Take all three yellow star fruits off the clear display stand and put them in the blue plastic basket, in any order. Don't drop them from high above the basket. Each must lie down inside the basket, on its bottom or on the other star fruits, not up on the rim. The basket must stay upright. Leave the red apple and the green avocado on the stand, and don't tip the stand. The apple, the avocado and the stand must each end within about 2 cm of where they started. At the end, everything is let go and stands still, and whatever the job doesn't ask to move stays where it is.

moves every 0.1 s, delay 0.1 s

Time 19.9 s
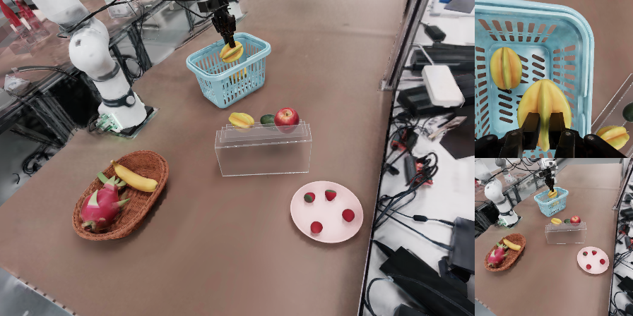C549 R472631510515597481559475423010e361514480

R501539500
R503527500
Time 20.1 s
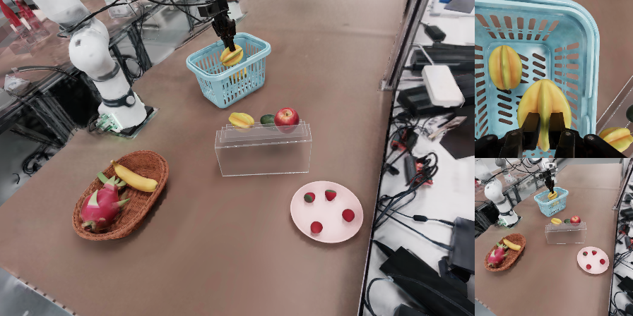C549 R472637509515597480559475423010e364514480

R503521500
R501525500
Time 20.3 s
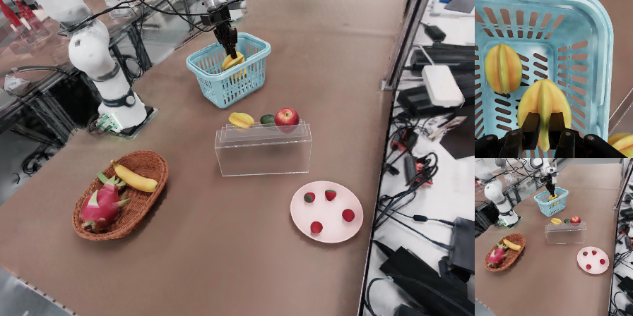C549 R472642509515597481559475423010e368515481

R500539501
R502527501
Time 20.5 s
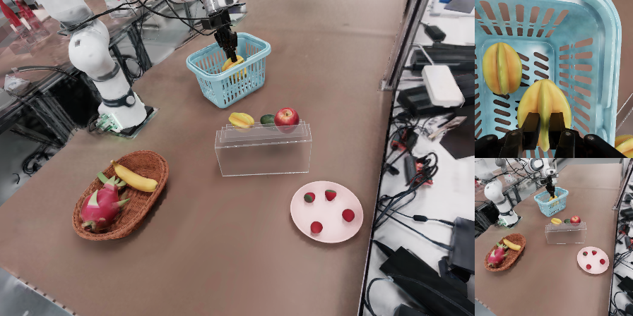C549 R472648509515597480559475423010e371515482

R503521500
R502524499
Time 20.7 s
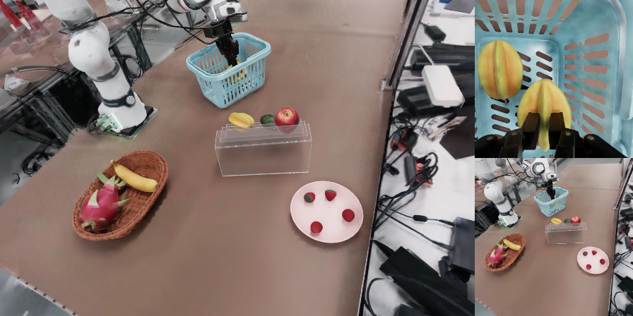C549 R472654509515597480559475423010e376517483

R501539500
R503527500
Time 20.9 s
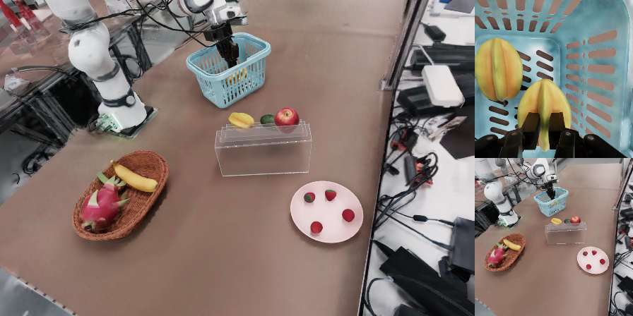C549 R472660509515597480559475423010e379518483

R503513500
R502508500
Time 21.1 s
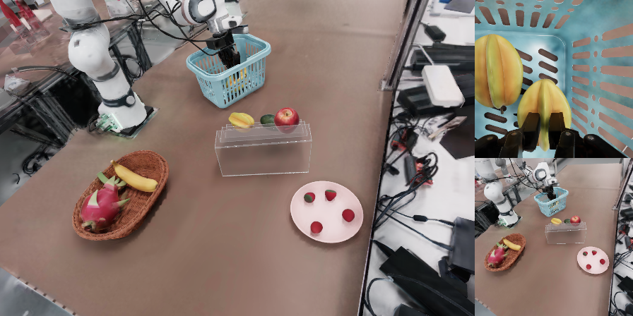C549 R472665509515597481559475423010e384519484

R499513500
R501512500
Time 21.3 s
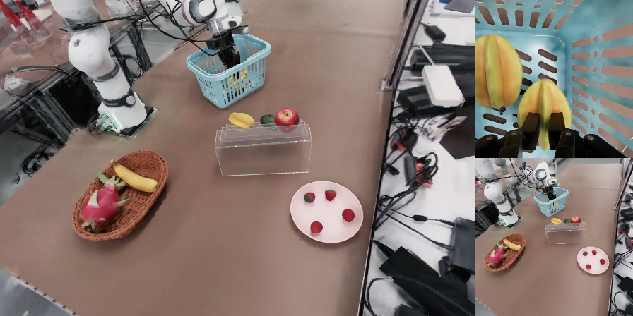C549 R472667509515597480559475423010e385520484

R502504500500501500525
R502501500500501500525
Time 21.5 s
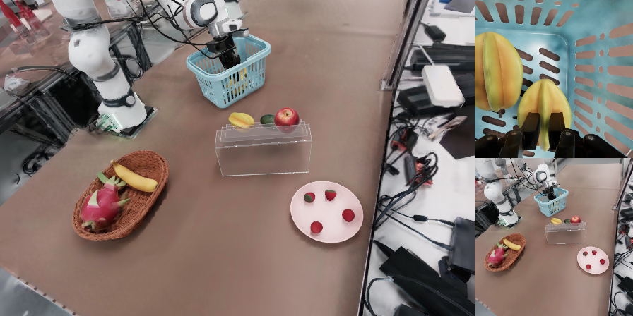C549 R472669509515597480559475423010e386520484

R501501501500501500524
R500501501500500500518
